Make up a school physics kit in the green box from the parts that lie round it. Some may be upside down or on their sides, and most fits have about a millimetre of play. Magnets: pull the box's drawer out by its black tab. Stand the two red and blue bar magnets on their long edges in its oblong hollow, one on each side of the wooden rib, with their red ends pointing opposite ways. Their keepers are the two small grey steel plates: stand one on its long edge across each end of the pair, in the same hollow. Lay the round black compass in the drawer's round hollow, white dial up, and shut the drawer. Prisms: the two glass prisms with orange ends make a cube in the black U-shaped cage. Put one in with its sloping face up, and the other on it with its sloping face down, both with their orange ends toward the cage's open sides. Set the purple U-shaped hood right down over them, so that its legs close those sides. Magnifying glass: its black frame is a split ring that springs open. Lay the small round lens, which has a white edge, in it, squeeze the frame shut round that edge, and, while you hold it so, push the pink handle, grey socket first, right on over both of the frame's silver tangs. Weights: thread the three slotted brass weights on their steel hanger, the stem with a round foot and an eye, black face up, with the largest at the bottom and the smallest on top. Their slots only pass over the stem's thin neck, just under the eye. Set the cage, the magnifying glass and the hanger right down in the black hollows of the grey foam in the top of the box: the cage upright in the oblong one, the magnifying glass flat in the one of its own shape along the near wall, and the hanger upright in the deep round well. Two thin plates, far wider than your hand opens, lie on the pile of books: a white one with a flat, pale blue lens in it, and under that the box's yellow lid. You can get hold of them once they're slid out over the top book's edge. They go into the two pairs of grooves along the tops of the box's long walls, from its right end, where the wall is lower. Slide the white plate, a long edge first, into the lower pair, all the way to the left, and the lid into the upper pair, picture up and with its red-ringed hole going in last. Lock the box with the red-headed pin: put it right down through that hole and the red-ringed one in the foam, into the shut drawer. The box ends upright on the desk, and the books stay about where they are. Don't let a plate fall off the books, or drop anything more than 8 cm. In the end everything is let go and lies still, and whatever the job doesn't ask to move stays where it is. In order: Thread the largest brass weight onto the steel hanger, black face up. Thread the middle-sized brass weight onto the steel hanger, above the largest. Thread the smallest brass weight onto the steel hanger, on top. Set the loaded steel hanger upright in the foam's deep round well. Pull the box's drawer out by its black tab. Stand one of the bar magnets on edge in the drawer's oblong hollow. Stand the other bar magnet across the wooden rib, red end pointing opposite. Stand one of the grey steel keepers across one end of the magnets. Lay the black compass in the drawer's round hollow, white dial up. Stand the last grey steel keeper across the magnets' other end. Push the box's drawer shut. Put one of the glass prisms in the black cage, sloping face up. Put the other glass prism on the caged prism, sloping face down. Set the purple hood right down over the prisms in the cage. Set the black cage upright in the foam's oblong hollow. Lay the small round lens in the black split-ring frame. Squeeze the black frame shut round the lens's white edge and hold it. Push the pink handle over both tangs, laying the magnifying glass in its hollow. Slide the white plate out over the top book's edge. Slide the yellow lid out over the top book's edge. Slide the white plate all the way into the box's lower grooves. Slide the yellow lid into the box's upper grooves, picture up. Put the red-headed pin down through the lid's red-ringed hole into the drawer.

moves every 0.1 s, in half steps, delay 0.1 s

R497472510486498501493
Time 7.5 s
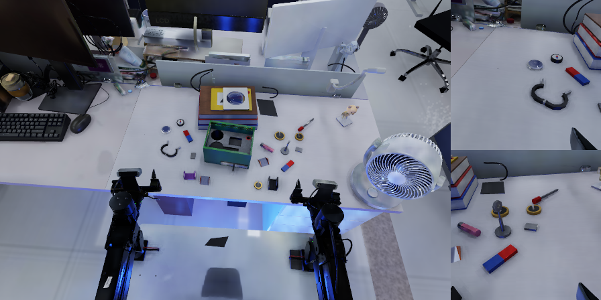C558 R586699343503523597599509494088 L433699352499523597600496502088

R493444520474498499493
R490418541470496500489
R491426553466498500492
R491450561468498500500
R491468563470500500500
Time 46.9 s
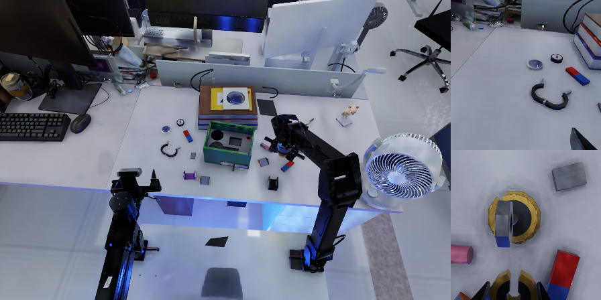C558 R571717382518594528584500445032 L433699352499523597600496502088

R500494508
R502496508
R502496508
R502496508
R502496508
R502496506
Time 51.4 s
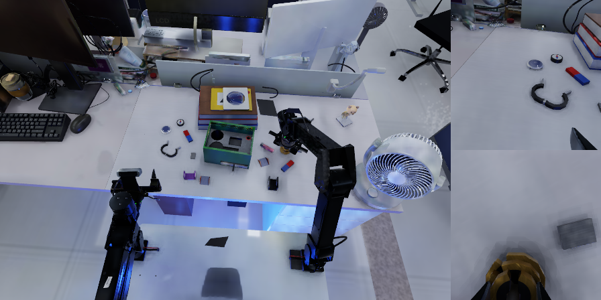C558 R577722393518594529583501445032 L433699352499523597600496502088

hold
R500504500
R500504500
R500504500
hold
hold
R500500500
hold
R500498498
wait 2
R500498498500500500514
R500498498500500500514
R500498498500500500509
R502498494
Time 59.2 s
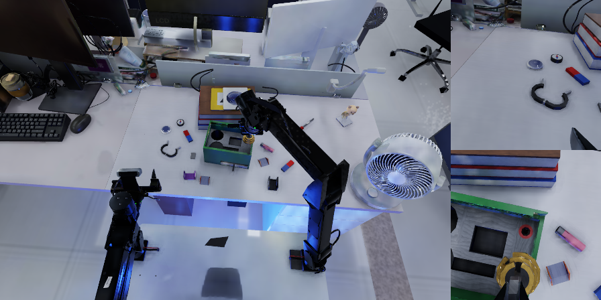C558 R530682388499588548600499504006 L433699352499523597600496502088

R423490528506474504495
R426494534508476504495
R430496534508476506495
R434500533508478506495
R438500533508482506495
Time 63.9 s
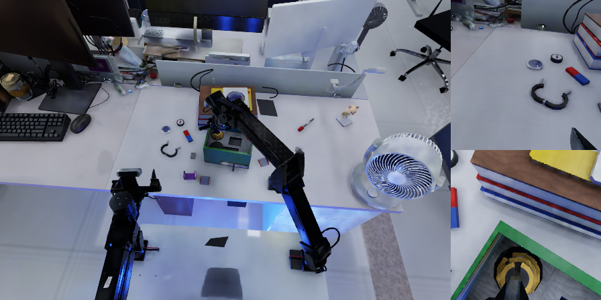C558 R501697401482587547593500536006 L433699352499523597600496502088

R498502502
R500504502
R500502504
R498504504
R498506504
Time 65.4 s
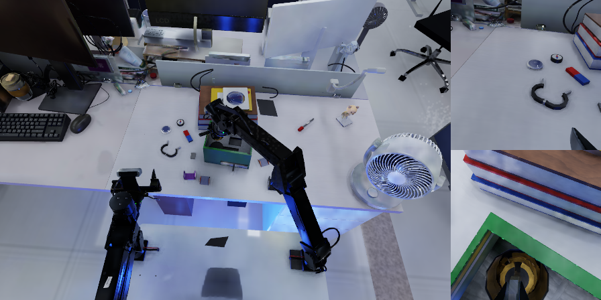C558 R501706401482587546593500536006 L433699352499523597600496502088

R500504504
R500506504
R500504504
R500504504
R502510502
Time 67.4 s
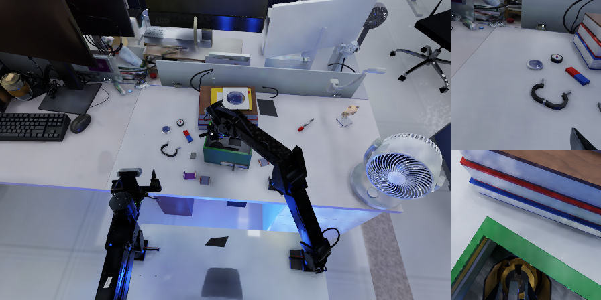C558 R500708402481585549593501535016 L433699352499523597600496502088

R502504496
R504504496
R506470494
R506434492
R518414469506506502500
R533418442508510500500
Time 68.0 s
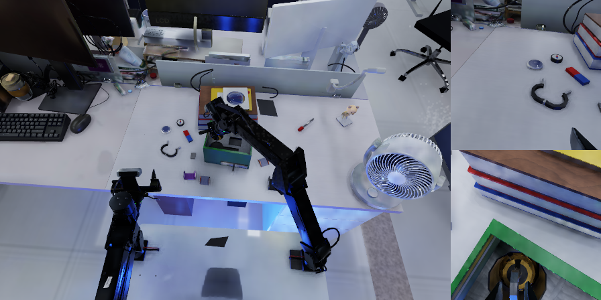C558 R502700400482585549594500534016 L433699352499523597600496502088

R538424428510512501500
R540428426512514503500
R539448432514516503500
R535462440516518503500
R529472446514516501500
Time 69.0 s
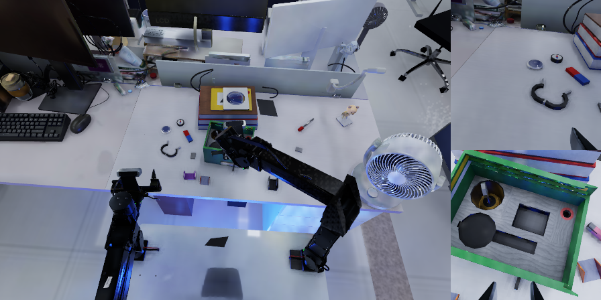C558 R518686370496573568599496510023 L433699352499523597600496502088

R510550469518522503500
R505554482516518503500
R500558494516516505500
R496564500514516505500
R492570500512514503500
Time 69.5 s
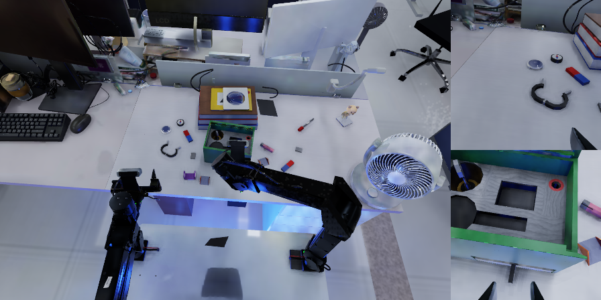C558 R520702364506564576600497495023 L433699352499523597600496502088

R490562505512512501500
R492552504510510501500
R496542502508508502500
R498534502508506502500
R498530502506506500500
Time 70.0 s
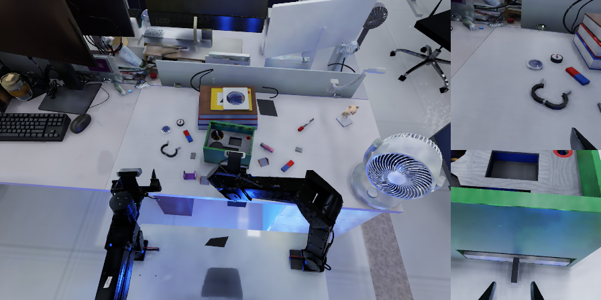C558 R519714364510560579599499488023 L433699352499523597600496502088

R498524502506506500500
R500518500504504500500
R500514500
R500516500504504498500
R502518500504504498500
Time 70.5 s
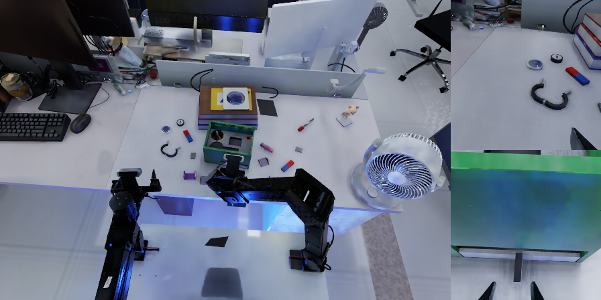C558 R518718365512559580599500486023 L433699352499523597600496502088

R502518500
R500510500
R502506498
R504504498
R504502500
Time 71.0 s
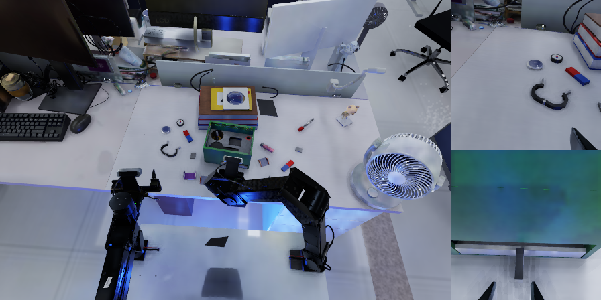C558 R517721365512558581599500485023 L433699352499523597600496502088

R504502500
R504502500
R504502498
hold
hold
hold
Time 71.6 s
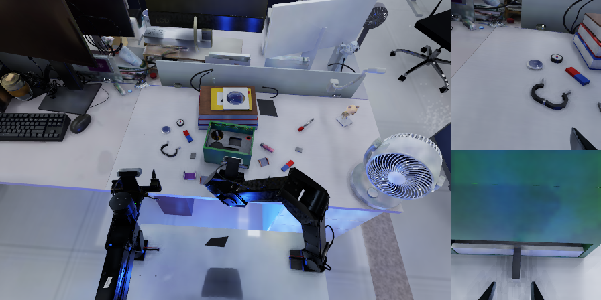C558 R518721364513557581599499484023 L433699352499523597600496502088

hold
R503508510
R503512518
R503514520
R501508512
R499508510
R497508510
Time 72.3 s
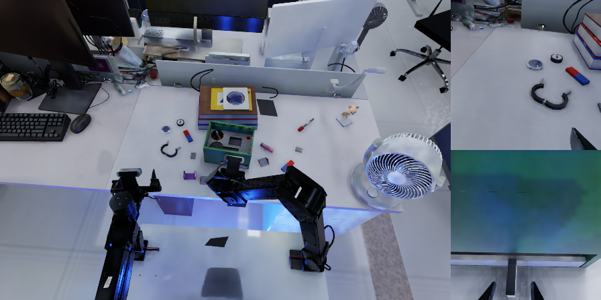C558 R519723367514556581599499483023 L433699352499523597600496502088

R499512512
R499512514
R497510512498498502500
R494506506498498502476
R494502502498498502476
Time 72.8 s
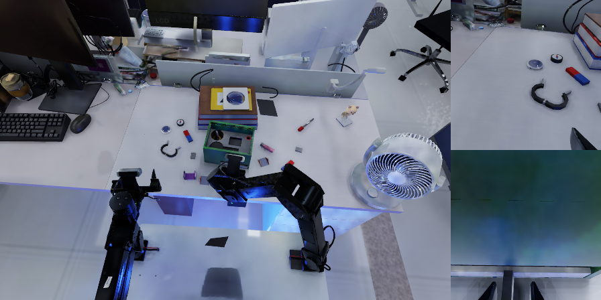C558 R520725370515556581599499483017 L433699352499523597600496502088

R494500502498498502490
R500500502498500500495
R500500502498500500495
R500500500500500500495
R498502500
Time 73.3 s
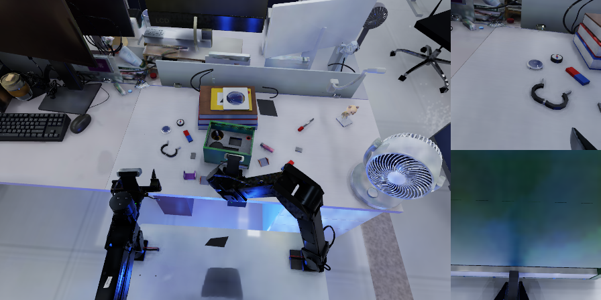C558 R519725370514557581599500484006 L433699352499523597600496502088

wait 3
R494500470
R489502442
R491502448
R491502444
R490502432
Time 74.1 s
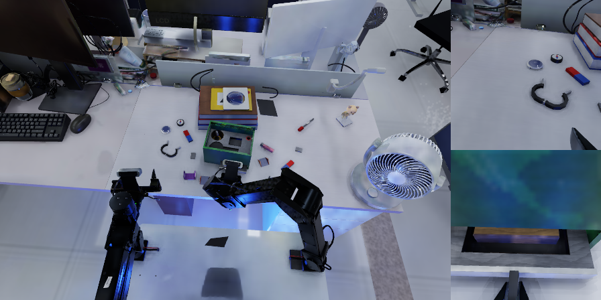C558 R518725363514556582599500483006 L433699352499523597600496502088

R493502444
R493502448496498500495
R493502446
R493502442
R496502462
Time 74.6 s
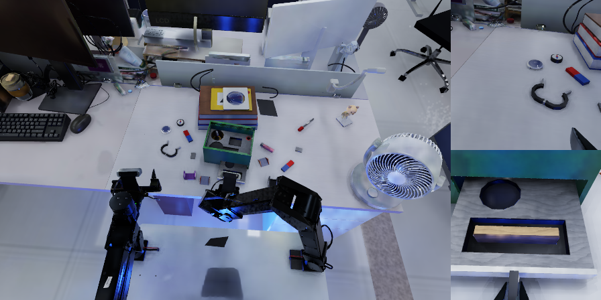C558 R515725349514556582599500483006 L433699352499523597600496502088

R498502468
R498502468
R498502468
R499502472
R499502476
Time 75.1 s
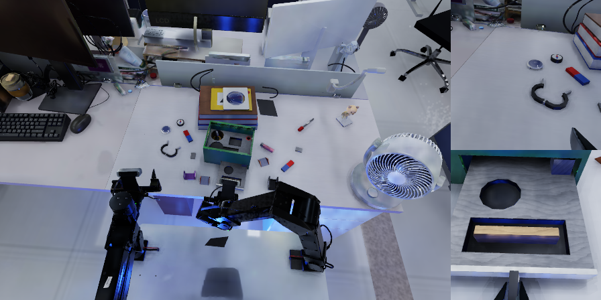C558 R514725344514556582599500483006 L433699352499523597600496502088

R499502484
R499502484
R499502482
R499502478
R499502482
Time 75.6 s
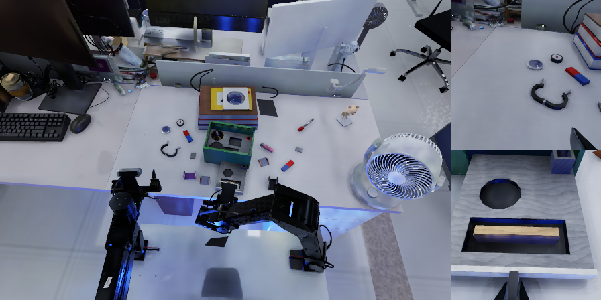C558 R514725341514556581599500484006 L433699352499523597600496502088

R501502488
R502502494
R502500494
R502502494
R502502494
R502500496
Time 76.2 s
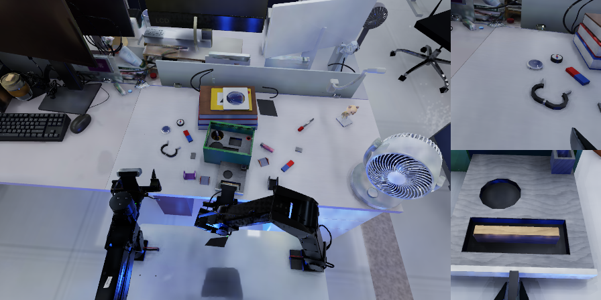C558 R514725340514557581599500484006 L433699352499523597600496502088

hold
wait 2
R502502498498500500517
R500502498498500500517
R500500500500500500512
R498496504
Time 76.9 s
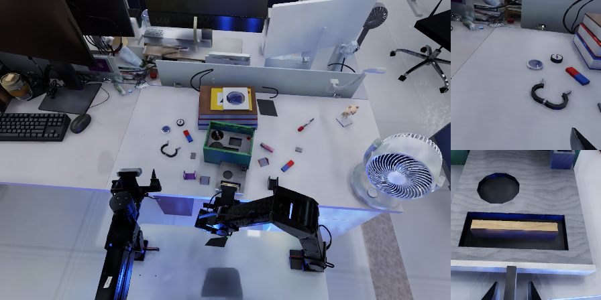C558 R514726339514558580599499484021 L433699352499523597600496502088

R498496504
R498496504
R500496504
R504468492500506504500
R509440480500512508500
R523440489497520518514
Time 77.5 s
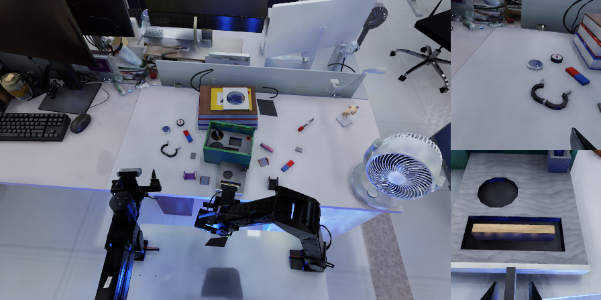C558 R514722338514558580598501482021 L433699352499523597600496502088

R540458504493528522514
R547474516489532527508
R547482516487532527500
R543486516487530529500
R543490514487530529500
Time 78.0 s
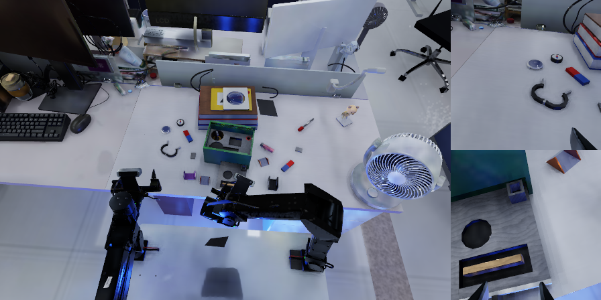C558 R522712341519564574590519460035 L433699352499523597600496502088

R541492514487530529513
R541494514487532529513
R541498514487532527507
R541498514487530527500
R539500514487530529514
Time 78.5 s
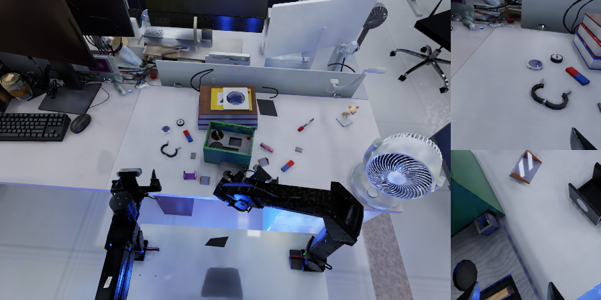C558 R533709346521574563568535436047 L433699352499523597600496502088

R539500516488530531514
R539502516488530531508
R535504514490530531500
R533504514490530531500
R533504516490530531500
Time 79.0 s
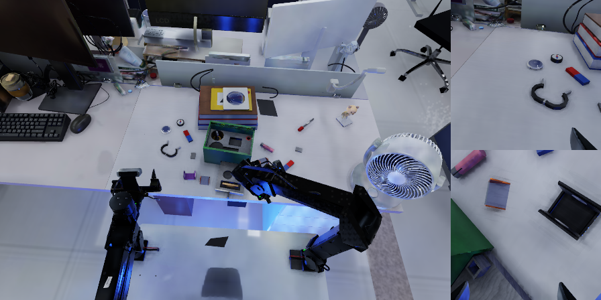C558 R544708350518583553539543419061 L433699352499523597600496502088

R533506516490530531513
R531506516490528531513
R531508516490528531507
R531508516490528533500
R531510516490528533506
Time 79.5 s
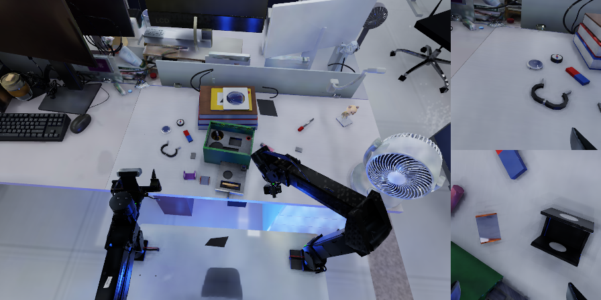C558 R554708355511589544507543410074 L433699352499523597600496502088

R529508517490528533506
R527510517492528532500
R527510519492530532500
R527512521492530534500
R527514521492528534500
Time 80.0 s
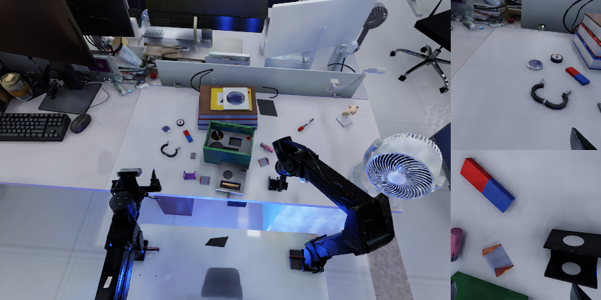C558 R562710359502593537478537410079 L433699352499523597600496502088

R527516521492528534500
R527516521490528533500
R525520521490528533500
R525520523492528534500
R523522523494526532500
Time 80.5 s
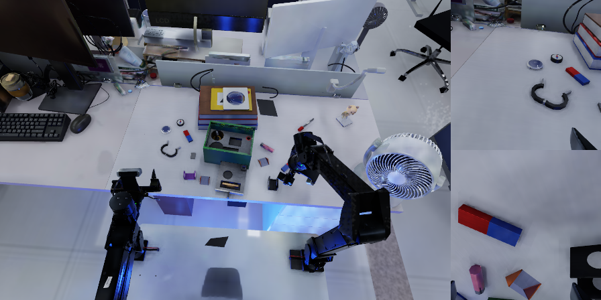C558 R572715364487594531446520418079 L433699352499523597600496502088

R517520521495522528500
R511516517497518524500
R503508512499510518500
R500508508499508514500
R500508508497508514500
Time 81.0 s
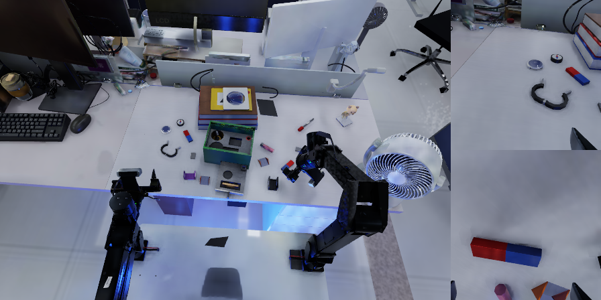C558 R577719367480593532433510427079 L433699352499523597600496502088

R504510508497508514500
R502508508499508514500
R503508510499508514500
R501508510499506514500
R500506506499506512500
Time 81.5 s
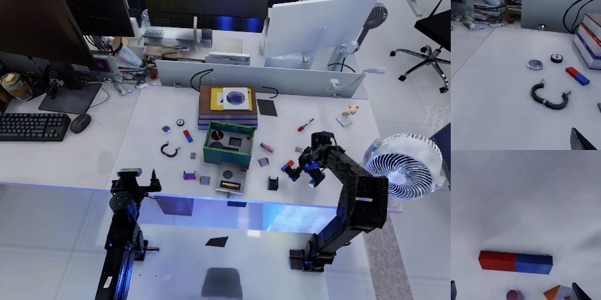C558 R579721368476592531427504432079 L433699352499523597600496502088

R496500506501502510500
R492500504500500508500
R492500502500498506500
R492500502500498506500
R492498502500498506500
R492498502500500506500
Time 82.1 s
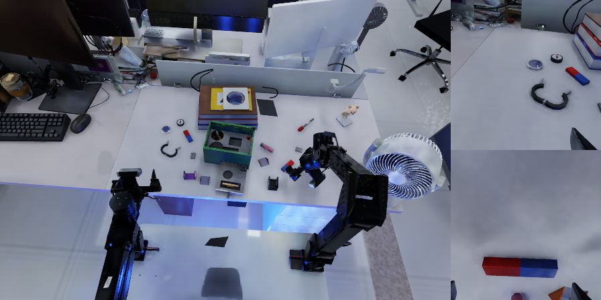C558 R580721369475591532426502433079 L433699352499523597600496502088

R494500502
hold
hold
hold
hold
